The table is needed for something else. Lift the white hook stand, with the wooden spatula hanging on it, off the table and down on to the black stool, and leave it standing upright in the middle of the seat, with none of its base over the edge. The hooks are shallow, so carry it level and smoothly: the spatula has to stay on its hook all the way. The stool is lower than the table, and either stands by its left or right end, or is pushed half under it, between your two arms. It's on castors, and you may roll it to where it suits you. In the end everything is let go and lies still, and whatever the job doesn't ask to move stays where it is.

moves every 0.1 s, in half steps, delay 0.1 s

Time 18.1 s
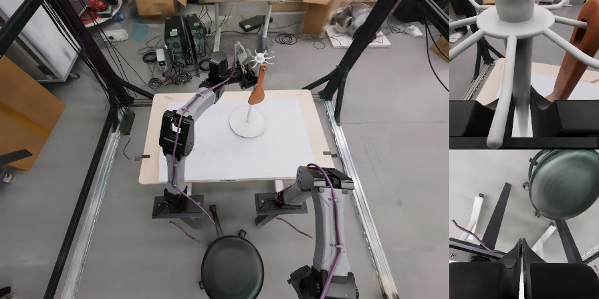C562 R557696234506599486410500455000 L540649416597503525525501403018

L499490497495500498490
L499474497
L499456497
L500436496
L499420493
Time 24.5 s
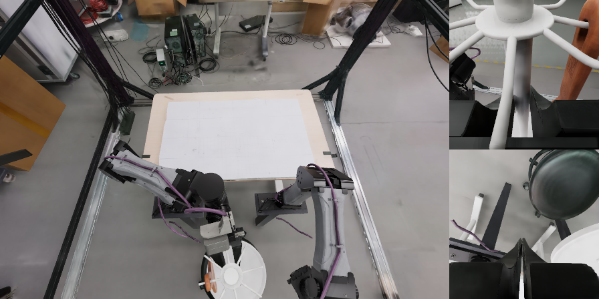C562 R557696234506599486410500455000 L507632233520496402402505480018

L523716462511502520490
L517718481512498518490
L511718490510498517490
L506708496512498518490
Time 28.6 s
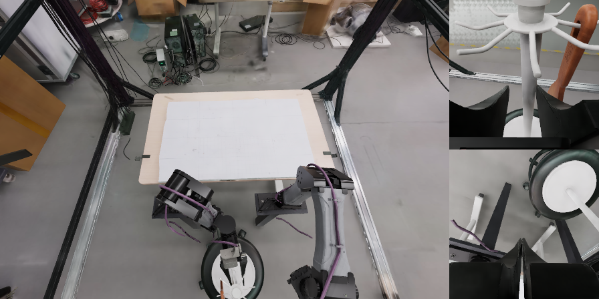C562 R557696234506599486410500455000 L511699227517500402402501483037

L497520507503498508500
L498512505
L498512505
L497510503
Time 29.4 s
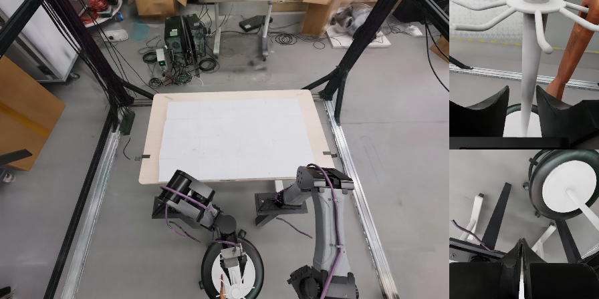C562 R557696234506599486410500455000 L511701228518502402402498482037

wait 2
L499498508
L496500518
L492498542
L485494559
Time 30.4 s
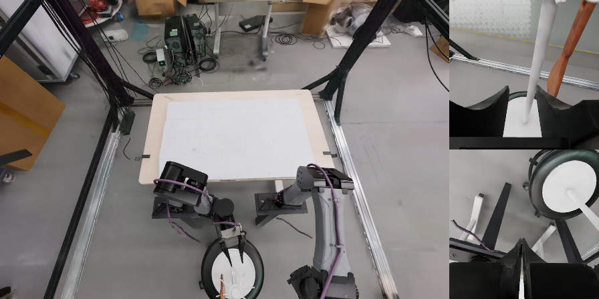C562 R557696234506599486410500455000 L511700247526504403404494474037

L460456557498518490500
L464466537499518488500
L468486514500518496500
L474490504501514498500
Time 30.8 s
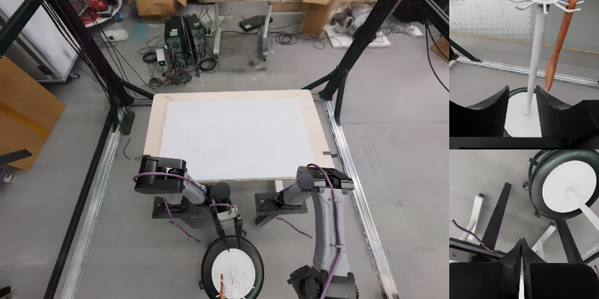C562 R557696234506599486410500455000 L508694255523502403403497477037

L481494498501510498500
L487490499500508496500
L490492498501506494500
L490492498500506496500
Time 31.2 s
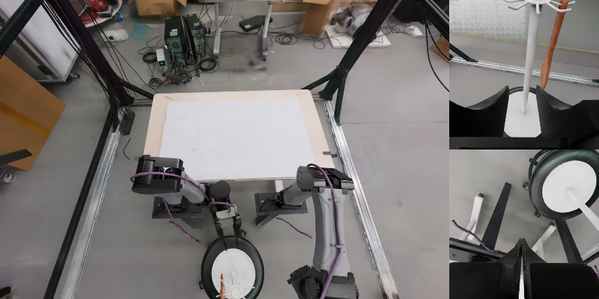C562 R557696234506599486410500455000 L507694255520502402402497480037

L494492499500504496500
L496496500
hold
hold
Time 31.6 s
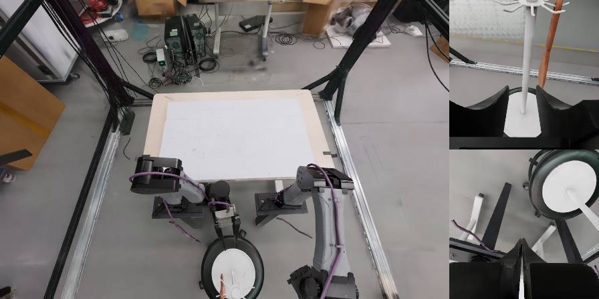C562 R557696234506599486410500455000 L506693255519502402402498481037

hold
hold
hold
hold
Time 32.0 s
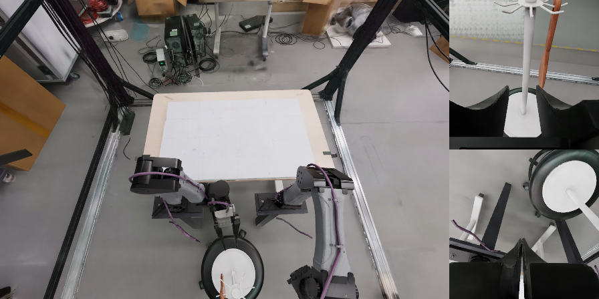C562 R557696234506599486410500455000 L506693255519502402402498481037

hold
hold
hold
hold
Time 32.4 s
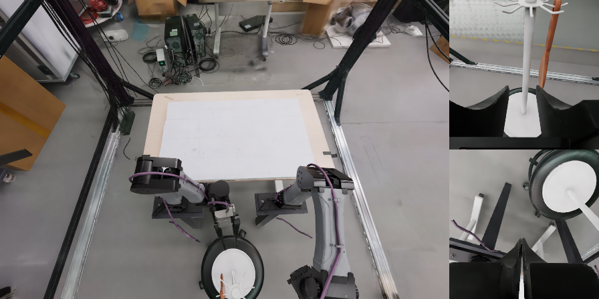C562 R557696234506599486410500455000 L506693255519502402402498481037

hold
hold
hold
hold
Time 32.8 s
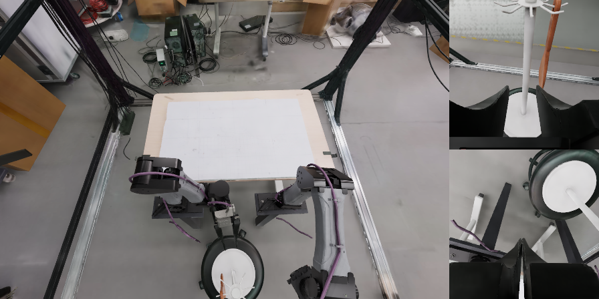C562 R557696234506599486410500455000 L506693255519502402402498481037

hold
hold
hold
hold
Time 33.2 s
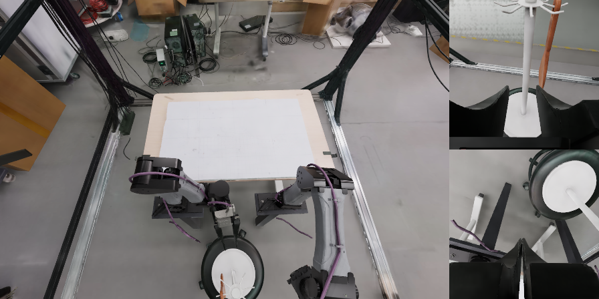C562 R557696234506599486410500455000 L506693255519502402402498481037

done
